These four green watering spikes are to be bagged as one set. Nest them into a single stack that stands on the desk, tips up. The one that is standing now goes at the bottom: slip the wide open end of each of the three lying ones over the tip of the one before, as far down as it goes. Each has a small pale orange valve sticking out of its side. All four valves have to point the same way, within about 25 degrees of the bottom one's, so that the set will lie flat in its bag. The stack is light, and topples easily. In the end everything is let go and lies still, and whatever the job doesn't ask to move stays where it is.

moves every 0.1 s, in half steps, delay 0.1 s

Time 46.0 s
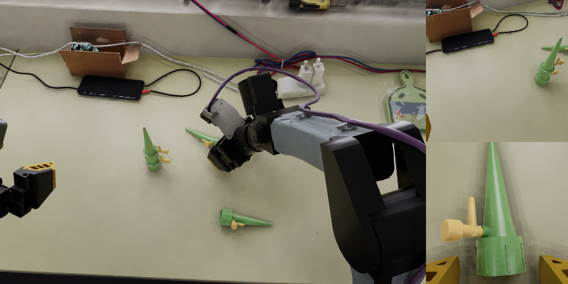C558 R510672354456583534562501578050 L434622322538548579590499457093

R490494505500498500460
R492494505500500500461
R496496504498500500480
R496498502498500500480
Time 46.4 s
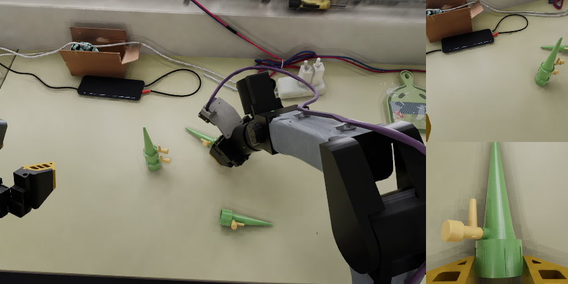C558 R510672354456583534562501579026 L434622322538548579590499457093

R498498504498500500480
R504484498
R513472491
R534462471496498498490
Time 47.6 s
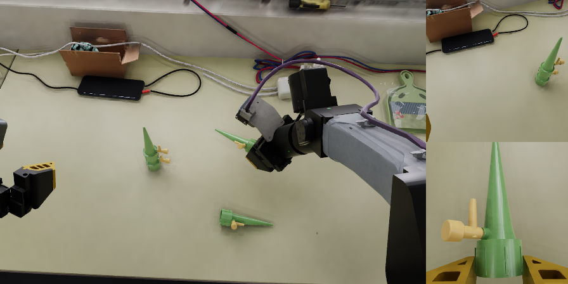C558 R527659345455583534559498581026 L434622322538548579590499457093

R570520421492484503490
R555518434492486503490
R547524434494484502490
R542528439494482504490
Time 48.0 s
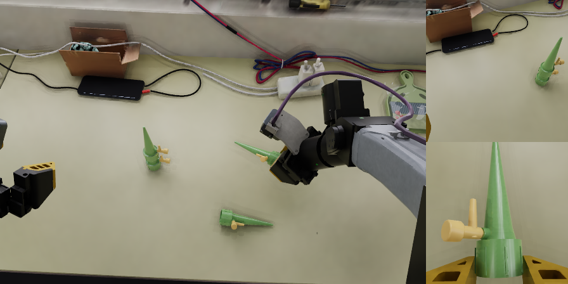C558 R538660338454583532555498583026 L434622322538548579590499457093

R543532435492484505490
R538528443492488505490
R522528448494488506490
R511528455494488506490
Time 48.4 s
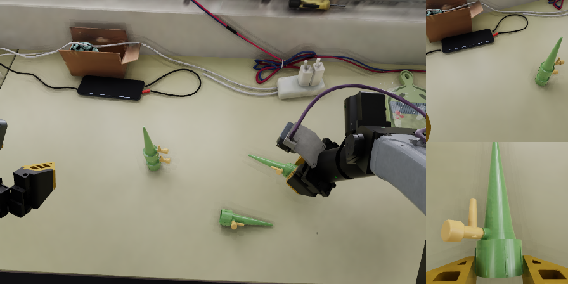C558 R545664333453583530552498586026 L434622322538548579590499457093

R509528459494492506490
R508526465494494506490
R508526467494494506490
R506524471496496506490
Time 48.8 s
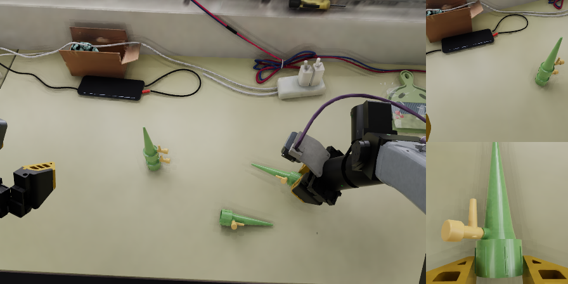C558 R547666330453584528549499587026 L434622322538548579590499457093

R502528474496496506490
R500532476494496506490
R501528480496498506490
R501526482494498506490
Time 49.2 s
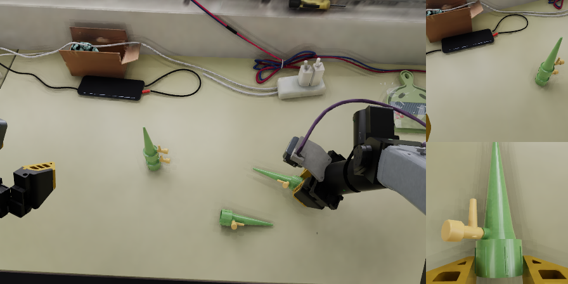C558 R548667329452583528548498588026 L434622322538548579590499457093

R501526480492498507490
R498524478492498507490
R498524478492498507490
R498524478493498509490
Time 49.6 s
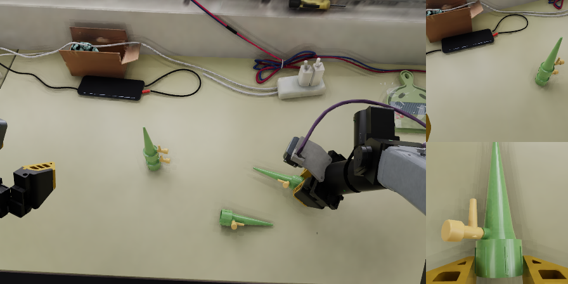C558 R548668329452583528548497588026 L434622322538548579590499457093

R499522482492498507490
R497516486494500504490
R495508492
R498502496
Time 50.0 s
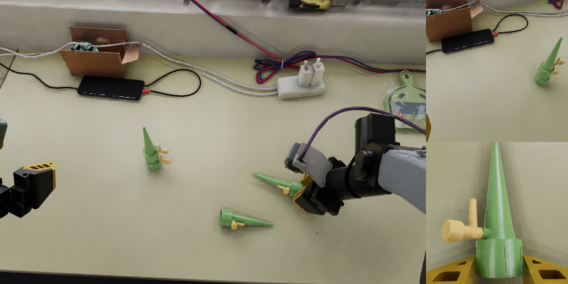C558 R548670327450583526548501588026 L434622322538548579590499457093

hold
hold
hold
R500500500500500500517
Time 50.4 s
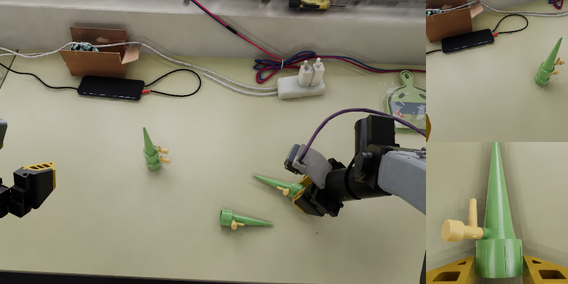C558 R548671326450583526548502588026 L434622322538548579590499457093

R500500500500500500517
R500500500500500500514
hold
hold
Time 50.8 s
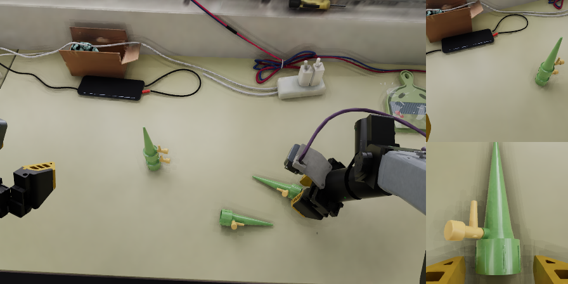C558 R548671326450583526548502588042 L434622322538548579590499457093

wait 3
R502484500
R504466498498500498500
R504438498491500485500
R504408502486498471500
R503400508483498457500
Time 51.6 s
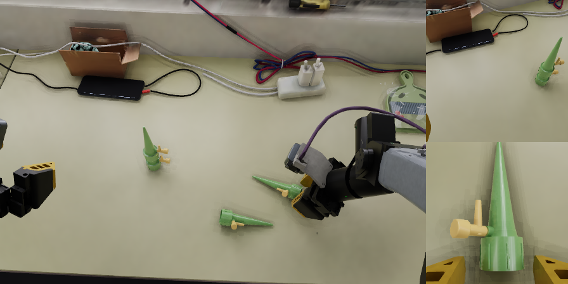C558 R548668327451584523547503588042 L434622322538548579590499457093

R496412498476500448500
R495444482466504444500
R500464476462508441500
R503484480461508439500
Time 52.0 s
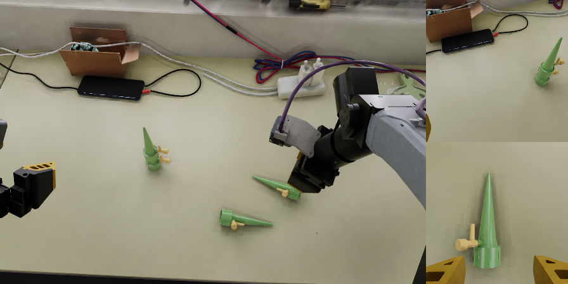C558 R544654331467593518543498590042 L434622322538548579590499457093

R503498482461510439500
R505504482466510442500
R509498485472510448500
R515494487479508457500
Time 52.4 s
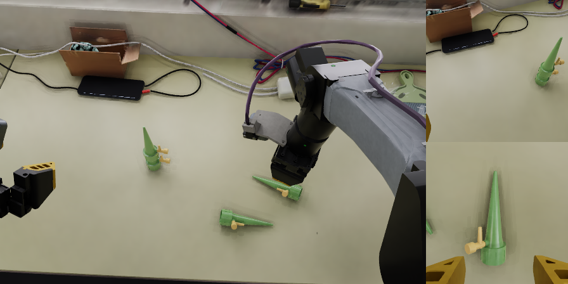C558 R539654332489599504543501590042 L434622322538548579590499457093

R515494489483508463495
R513494489486506467495
R509496491486504469500
R509494491490502475500
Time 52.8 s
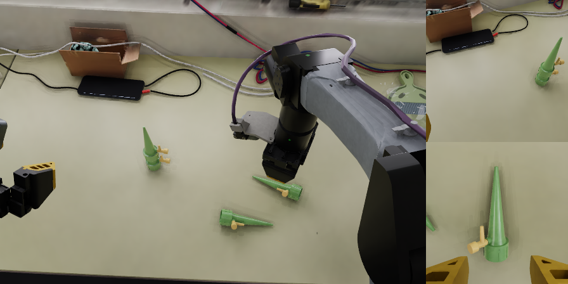C558 R538655333500600497545503589038 L434622322538548579590499457093

R511492491492502476500
R511492491492502478500
R512490495495502480500
R512492495495502482500
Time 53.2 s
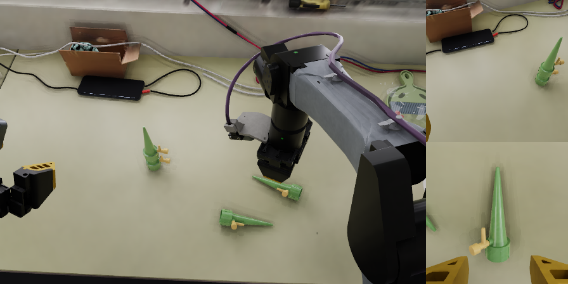C558 R537655333504600495546503589038 L434622322538548579590499457093

R515492491495500482500
R516490493495500484500
R514490493495500484500
R514490493497500484500
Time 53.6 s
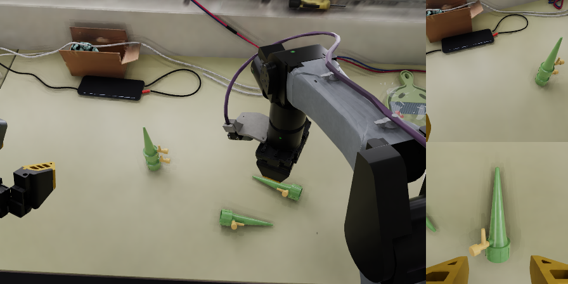C558 R537655333505600494546503589038 L434622322538548579590499457093

R511492491497500486500
R509494491497500490500
R508496495
R504498500
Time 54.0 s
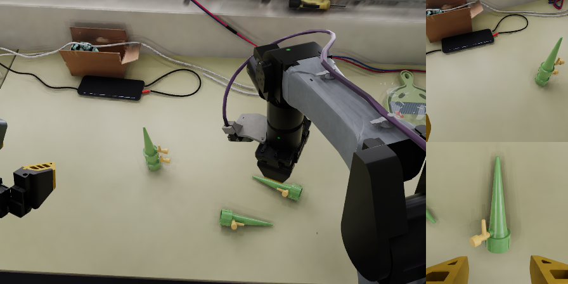C558 R538654332511599493546502589038 L434622322538548579590499457093

hold
hold
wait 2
R492520505493500490500
R484540507488500479500
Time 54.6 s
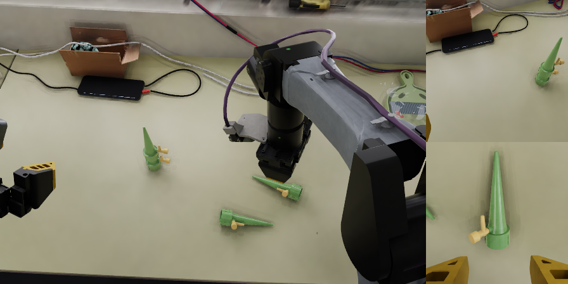C558 R539654332512599492546501589038 L434622322538548579590499457093

R482560505482500467500
R490562497481502463500
R503540492486502471500
R511526491492504478500
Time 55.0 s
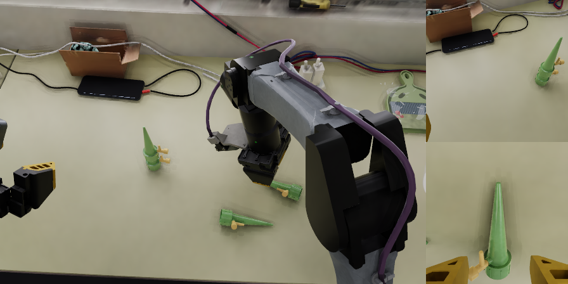C558 R534664334526595484545503589038 L434622322538548579590499457093

R514518493495504484500
R510520497495502488500
R506524496495500488500
R506522494495500490500
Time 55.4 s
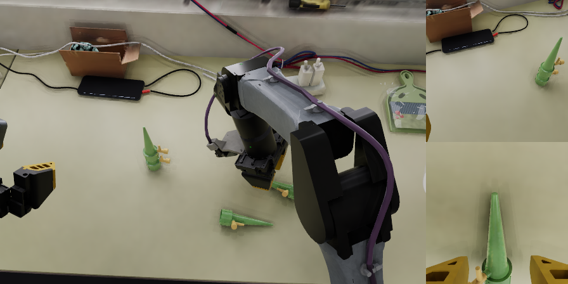C558 R535668333532593482547501588038 L434622322538548579590499457093

R504518494495500492500
R504518496495500492500
R504520498497500492500
R504518498498500494500
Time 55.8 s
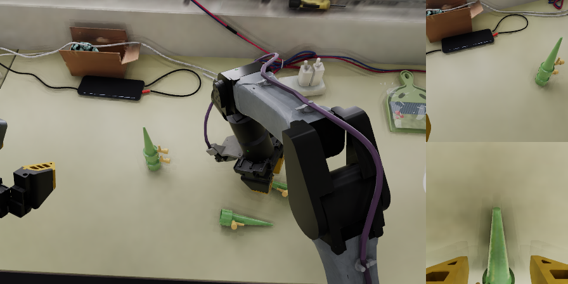C558 R535671333535592480547502588038 L434622322538548579590499457093

R502512498
R502506498
R502504498
R502504500
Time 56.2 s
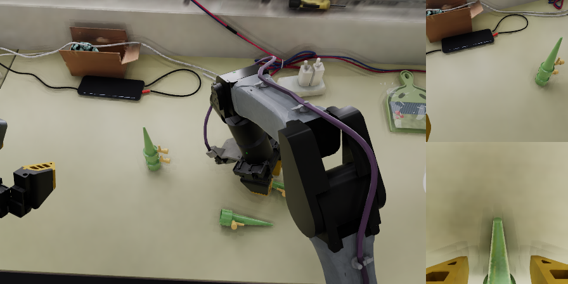C558 R536672333536591479547502588038 L434622322538548579590499457093

R502504500
R502504498
R502504498
R502504498
R502504498
R502504498
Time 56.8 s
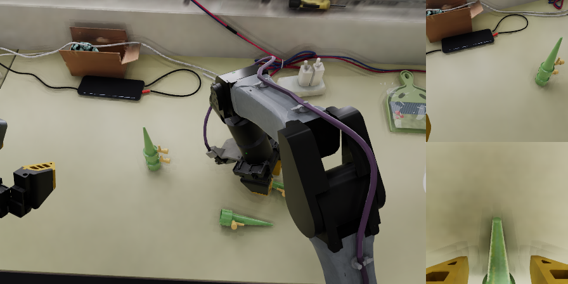C558 R536673333537591479547501588038 L434622322538548579590499457093

R500504498
R500504498
R500504498
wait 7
R500502500500500500492
R500502500500500500492
R500502500500500500472
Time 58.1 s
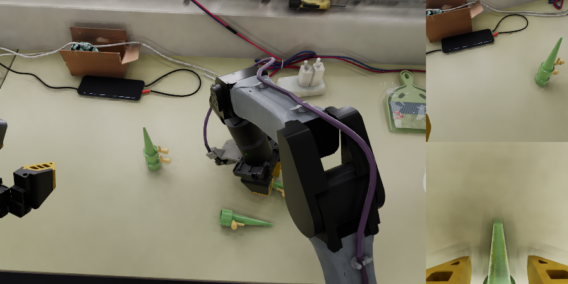C558 R536673333537591479547501588032 L434622322538548579590499457093

R500502500500500500476
R500502500500500500489
R500502500500500500491
R500502500500500500491
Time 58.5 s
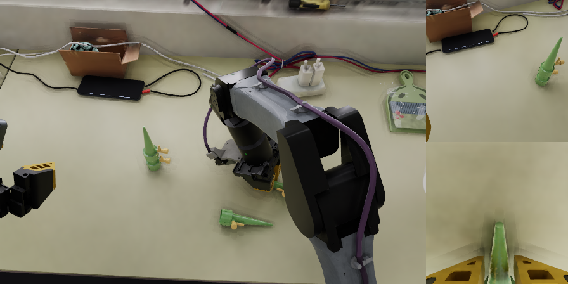C558 R536673333537590479547501588016 L434622322538548579590499457093

R500502500500500500491
R502484498
R502468496
R498430494505500510490
R495392492509500519490
R489370493516502533490
R484356495523502546490
R480372495526502554490
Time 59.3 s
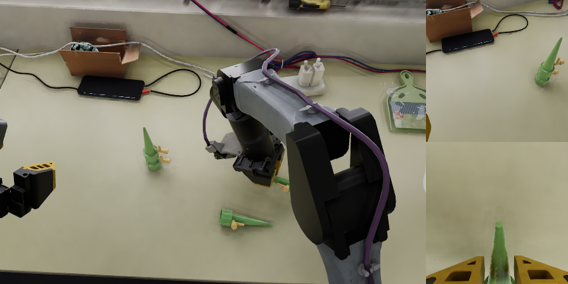C558 R534665333532593484547499588016 L434622322538548579590499457093

R482398495524500556490
R476422502526500558490
R467432512531498562490
R459432521535498564490
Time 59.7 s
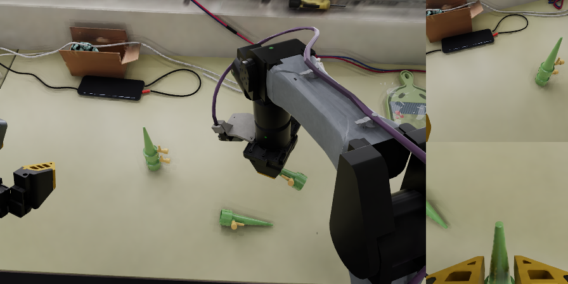C558 R534653331511599492549502587016 L434622322538548579590499457093

R456428529539498565490
R454428533543498567490
R454430535543498567490
R453432538545496567490
